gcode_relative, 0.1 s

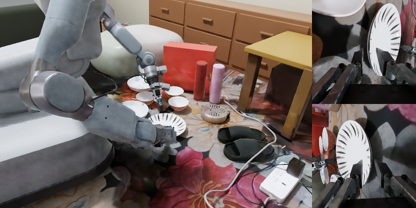R 264 -205 43, 59 50 -64, -33 -57 -75, 24. L 362 -19 40, -11 -75 -65, -25 -61 75, 24. Camera -196 -949 758, 42 74 -53, 87 -49 0

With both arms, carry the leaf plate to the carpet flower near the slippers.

T1 G91 G1 X1.8 Y1.9 Z-2.4 A0.0 B0.0 C0.0 S23.7
T2 G91 G1 X-1.1 Y-2.7 Z-2.4 A-0.1 B0.1 C0.2 S24.5
